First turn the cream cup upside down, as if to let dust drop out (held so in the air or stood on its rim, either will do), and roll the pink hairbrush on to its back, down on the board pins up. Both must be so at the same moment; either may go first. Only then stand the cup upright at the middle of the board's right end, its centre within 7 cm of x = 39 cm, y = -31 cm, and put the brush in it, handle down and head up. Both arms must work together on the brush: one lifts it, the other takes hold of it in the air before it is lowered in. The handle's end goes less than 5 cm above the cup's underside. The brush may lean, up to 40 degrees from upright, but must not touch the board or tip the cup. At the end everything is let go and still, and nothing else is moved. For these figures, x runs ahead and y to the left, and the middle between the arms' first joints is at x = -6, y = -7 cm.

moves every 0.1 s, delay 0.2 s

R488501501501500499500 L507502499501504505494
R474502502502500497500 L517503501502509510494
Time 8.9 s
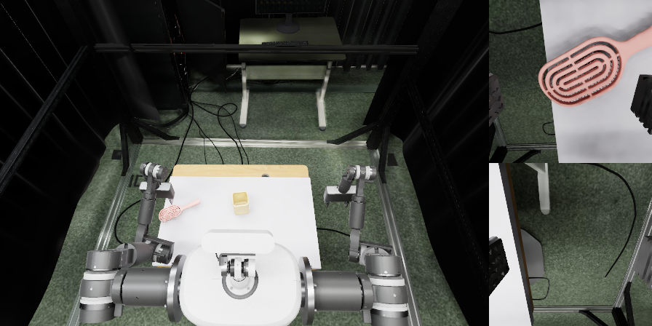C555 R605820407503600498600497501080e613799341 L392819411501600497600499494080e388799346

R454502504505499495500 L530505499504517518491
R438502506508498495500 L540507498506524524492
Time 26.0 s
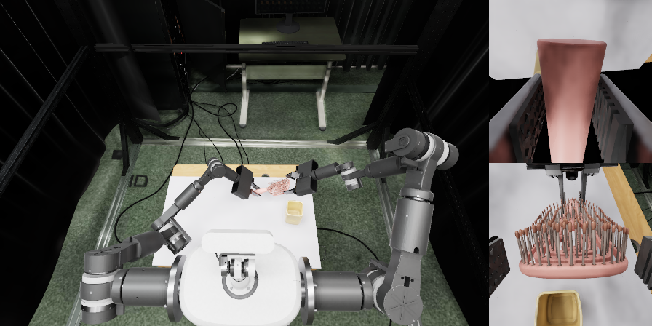C555 R539779412430570513518500598079e626659367 L511808418569572491516498599027e409785363

R496505500
hold
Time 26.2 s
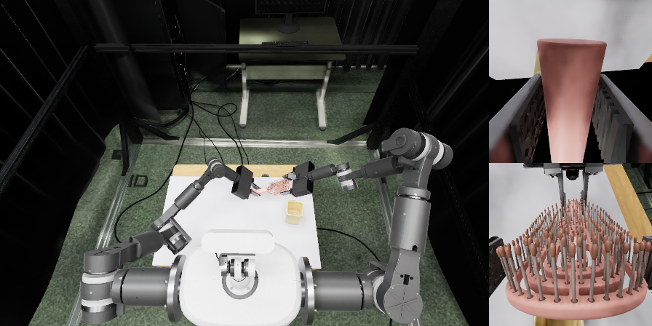C555 R537781412430570513518500598079e625661368 L511808418569572491516498599027e409785363

R500500500500500500460
R500499500500500500460
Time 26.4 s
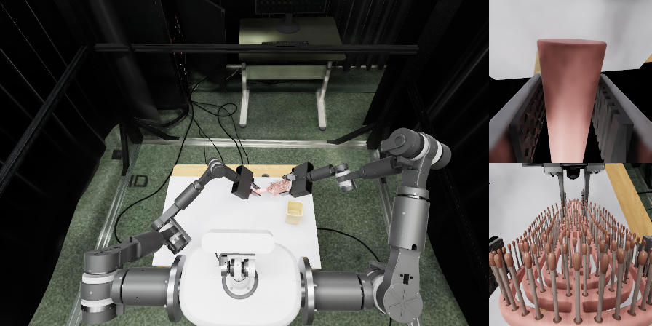C555 R536782412430570512518500598079e625662369 L511808418569572491516498599027e409785363

R500500500500500500460
R500500500500500500460
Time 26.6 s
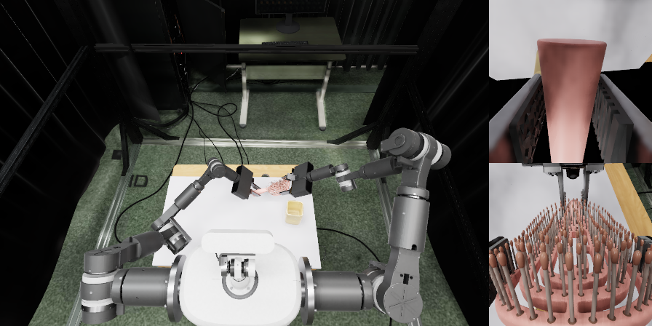C555 R536782412430570512518500598073e625662369 L511808418569572491516497599027e409785363

R500500500500500500460
hold
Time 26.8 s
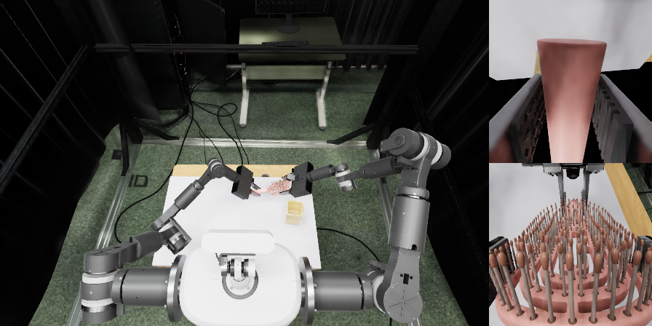C555 R536782412430570512518500598073e625662369 L511808418569572491516497599027e409785363

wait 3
L500500500500500500529
L500501500500500500530
L500500500500501500521
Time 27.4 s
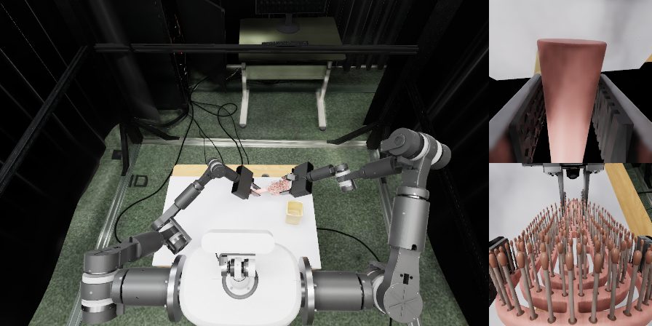C555 R536782412430570512518500598073e625662369 L511808418569572491516498599034e409785363

hold
hold
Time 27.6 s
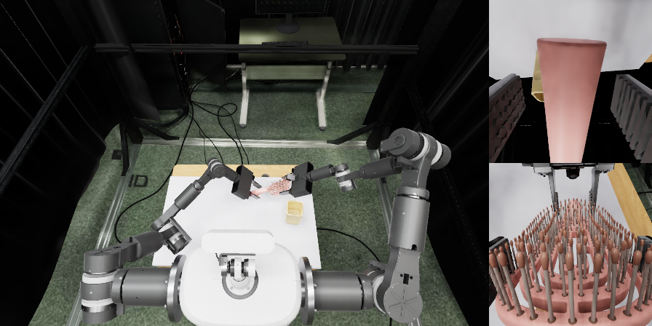C555 R536782412430570512518500598073e625662369 L511808418569572490516498599056e409785364

hold
hold
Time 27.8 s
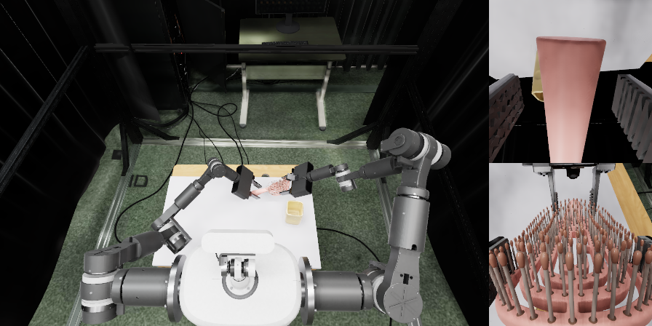C555 R536782412430570512518500598073e625662369 L511808418569572490516498599056e408785364

L499500500
L499499500
R502499499500500499490 L491490501
R505498498500500498490 L482481503e476491512
R520494493499499493490 L468477505e466490513
R535488490498499489490 L454477505
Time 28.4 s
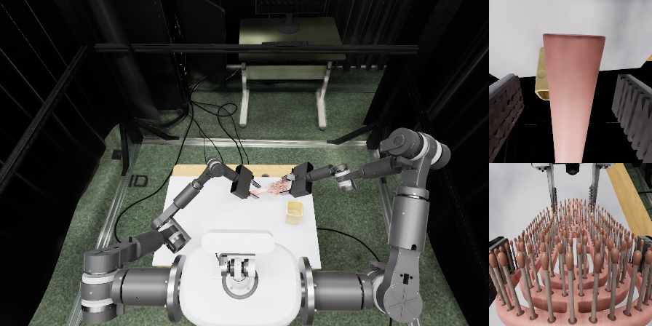C555 R537782412431571513518500598073e623659368 L508804418569571489516499599056e405784366

R545484488499498485490 L450482505
R551483486499497483490 L449490504
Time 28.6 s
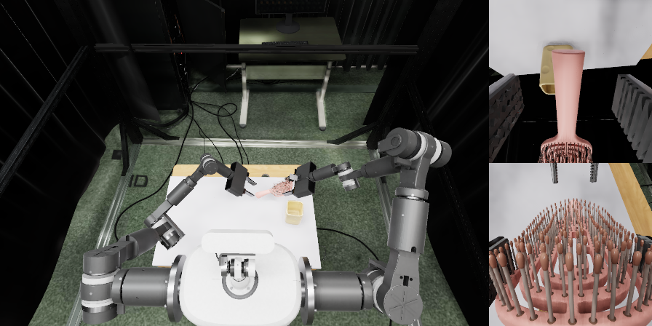C555 R544780410436576510517502598073e618652364 L499799419569572489517498599056e398782367

R551482486499497483490 L463496502
R551482487499498484490 L478498502
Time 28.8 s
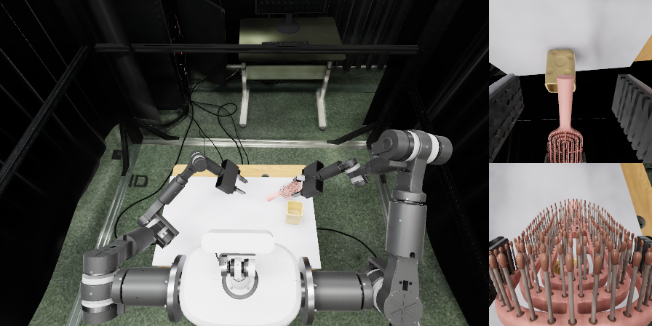C555 R554776406445583507515501599073e610643358 L489796419569572490517498599056e391782367

R538486491499499488490 L490500500
R526490494500499491490 L498500500e502502498
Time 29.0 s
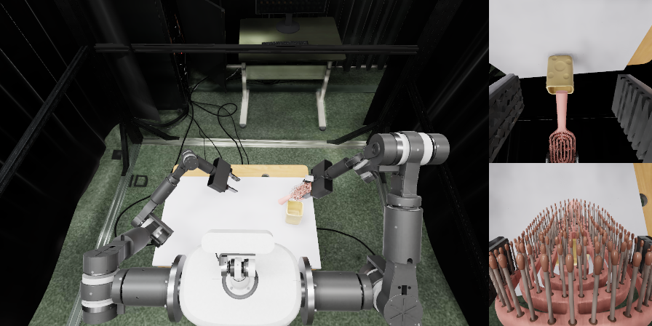C555 R565773402455589505514501599073e603637353 L484795420569572490516498599056e387782367

R513495497500499496490
R503498500e503499498
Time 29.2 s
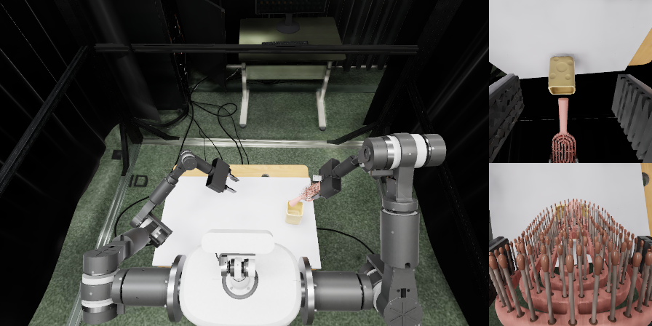C555 R571771401461592504513501599073e599634350 L483796420568572490516498599056e387783367

hold
hold
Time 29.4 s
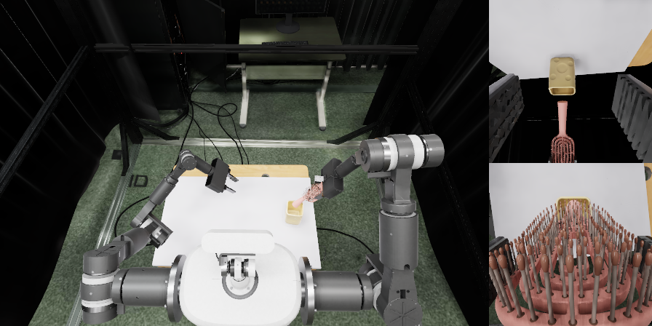C555 R572771400462593503512501599073e598633349 L483796420569572490516498599056e387783366

hold
hold
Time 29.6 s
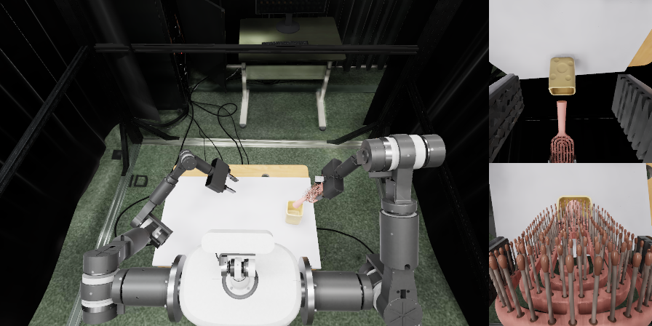C555 R572771400462592503512501599073e598633349 L483796420569572490516498599056e387783366

R499507500
R498514500500500499490
R495525500499500498490
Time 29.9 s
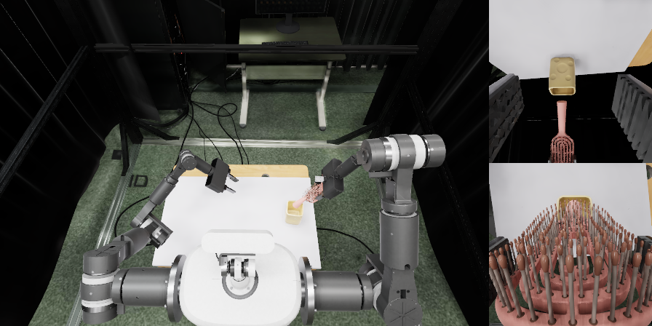C555 R572771401462593504513500599073e599634349 L483796420569572490516498599056e387783366

R493534500499500497490
R493540498
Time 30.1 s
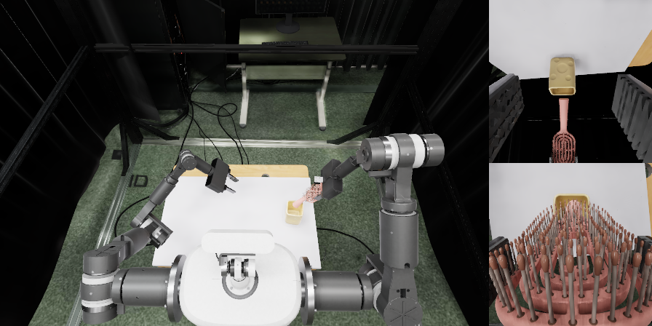C555 R572776401464593504513500599073e598636352 L483796420569572490516498599056e387783366

R494541498499500498490e510526527
R495536497
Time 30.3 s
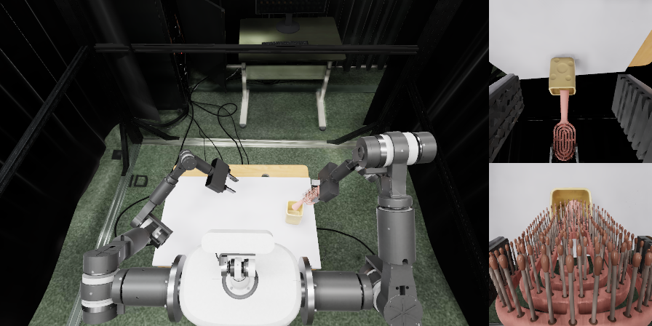C555 R570784402466594505512500599073e599640357 L483796420569572490516498599056e387783366

R496531498
R498524499499500502490
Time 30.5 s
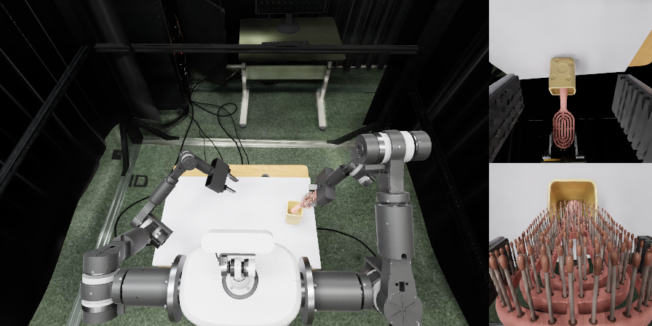C555 R569792401467594504513500599073e601645362 L483796420569572490516498599056e387783366

R499519498
R500512499
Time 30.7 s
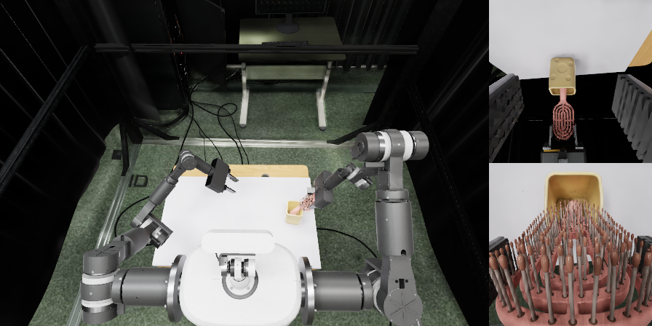C555 R569797401466594503512501599073e603650366 L483796420569572490516498599056e387783366

R500507499500500501490
R500503499e508504502
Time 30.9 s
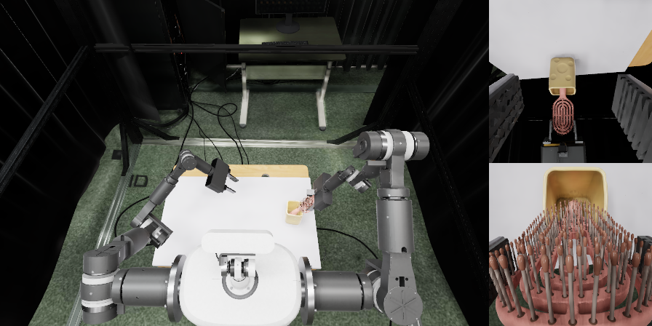C555 R569800401466594503513501599073e606652368 L483796420569572490516498599056e387783366

hold
hold
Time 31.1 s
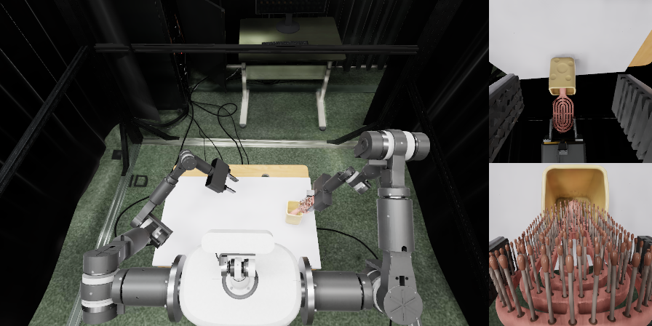C555 R569801401465594504512501599073e607653368 L483796420569572490516498599056e387783366

hold
hold
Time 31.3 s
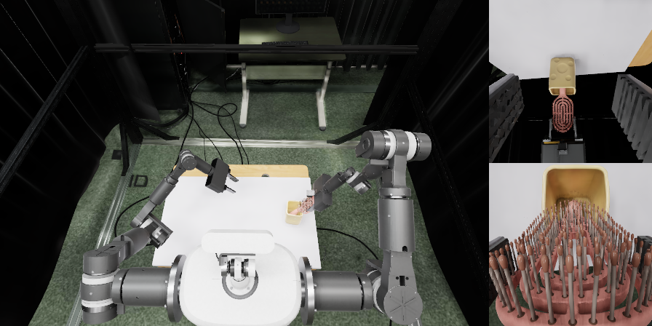C555 R569801401465594504512501599073e607653368 L483796420569572490516498599056e387783366

R500500500500500500514
R500500500500500500508
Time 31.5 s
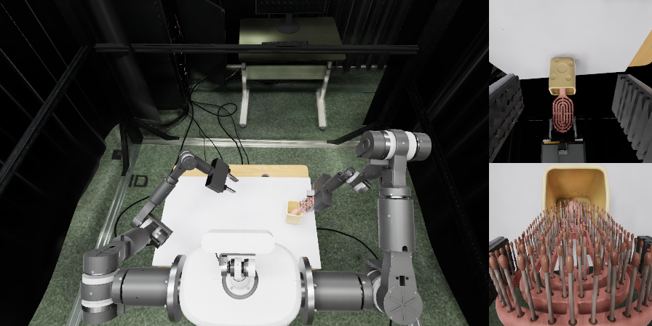C555 R569801401465594504512501599073e607653368 L483796420569572490516498599056e387783366

R500500500500500500505
hold
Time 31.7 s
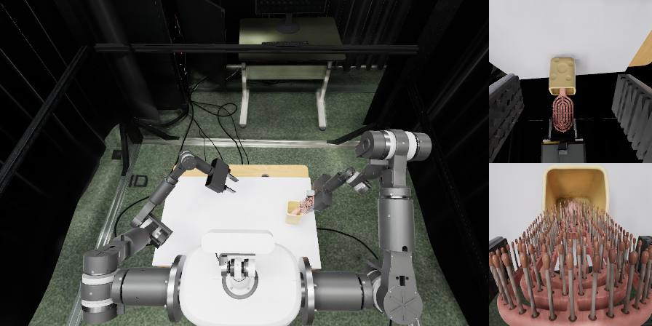C555 R569801401465594504512501599082e607653368 L483796420569572490516498599056e387783366

hold
hold
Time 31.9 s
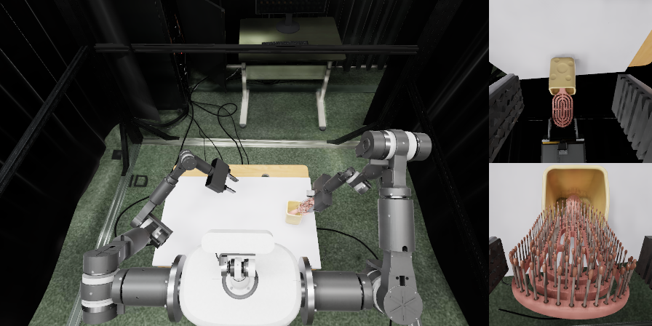C555 R569801401465594504512501599081e607653368 L483796420569572490516498599056e387783366

hold
R502495500
R504490500
R509476500
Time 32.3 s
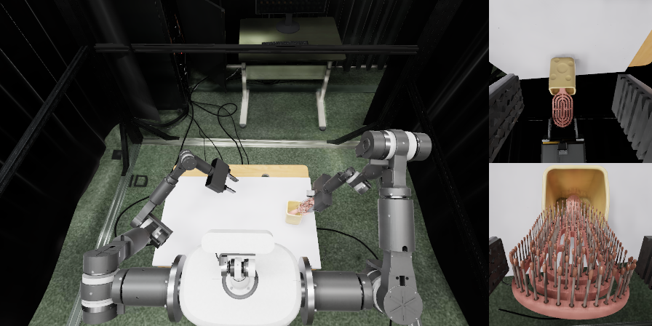C555 R568800400465594503512501599080e607653368 L483796420569572490516498599056e387783366

R514463500
R515461501
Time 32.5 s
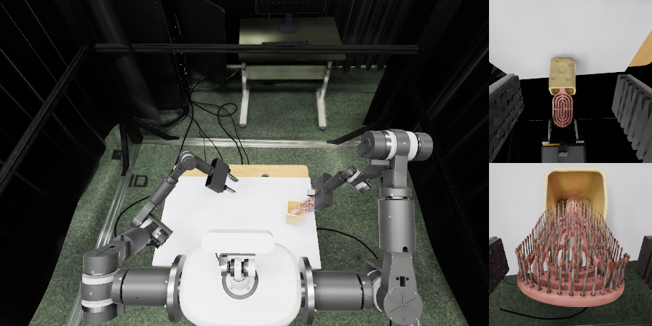C555 R570796400464593503513502599080e607649365 L483796420569572490516498599056e387783366

R514463501
R509475502
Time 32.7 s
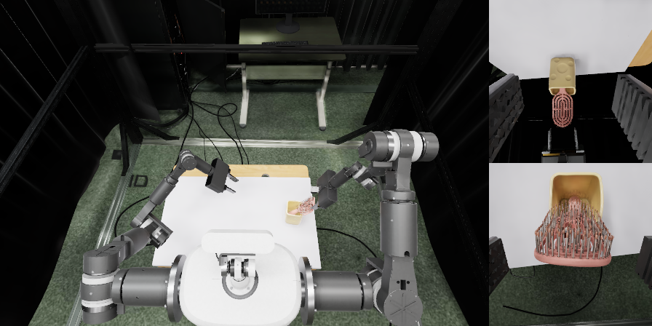C555 R573788400464593503513502599080e606643360 L483796420569572490516498599056e387783366

R505488502
R502496500
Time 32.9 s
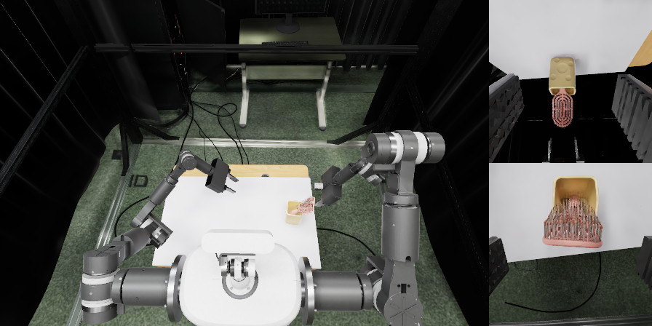C555 R575781401465593504513501599080e605640356 L483796420569572490516498599056e387783366

Re505500499
hold
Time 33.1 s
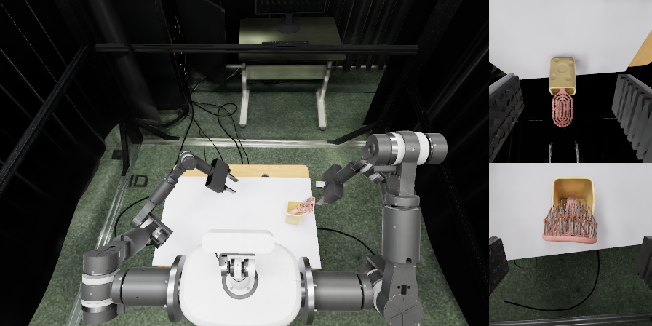C555 R576781400465593504513501599080e605639355 L483796420569572490516498599056e387783366

hold
hold
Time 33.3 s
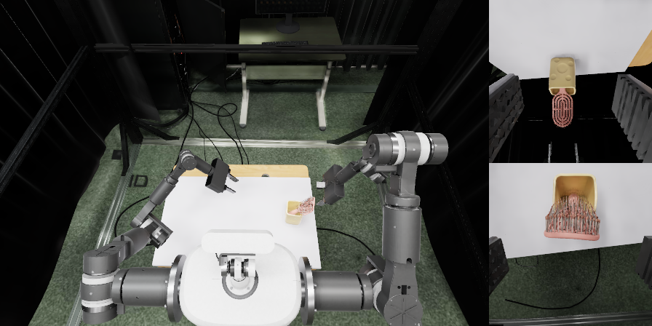C555 R576781400465594503512501599080e605639355 L483796420569572490516498599056e387783366

hold
hold
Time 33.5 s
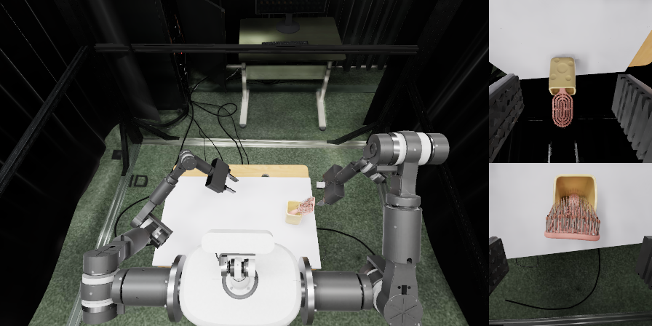C555 R576781400465594503512501599080e606639355 L483796420569572490516498599056e387783366

hold
hold
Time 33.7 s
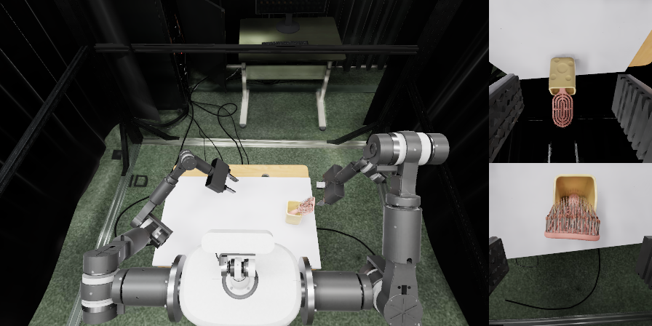C555 R576781400465594503512501599080e606639355 L483796420569572490516498599056e387783366

hold
hold
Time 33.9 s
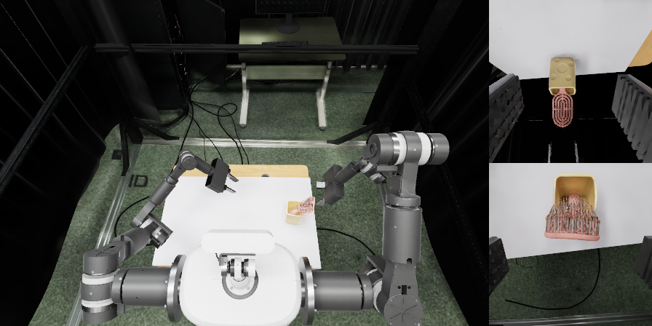C555 R576781400465594503512501599080e606639355 L483796420569572490516498599056e387783366

hold
hold
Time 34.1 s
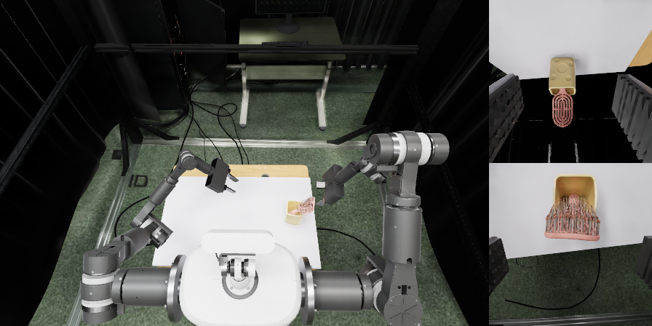C555 R576781400465594503512501599080e606639355 L483796420569572490516498599056e387783366

hold
hold
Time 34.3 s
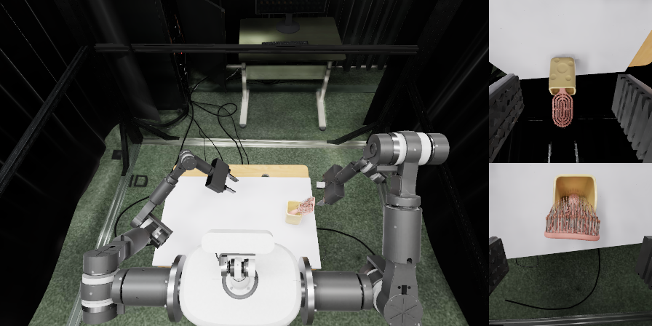C555 R576781400465594503512501599080e606639355 L483796420569572490516498599056e387783366

hold
hold
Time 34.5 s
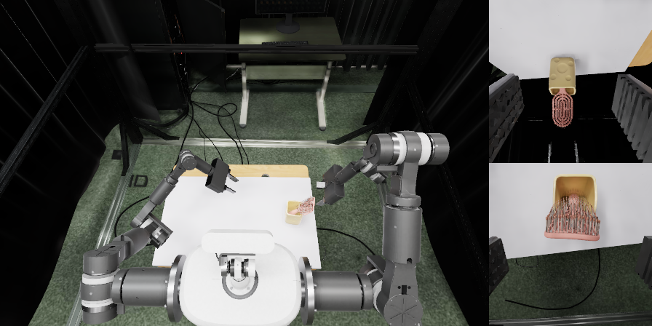C555 R576781400465594503512501599080e606639355 L483796420569572490516498599056e387783366

done
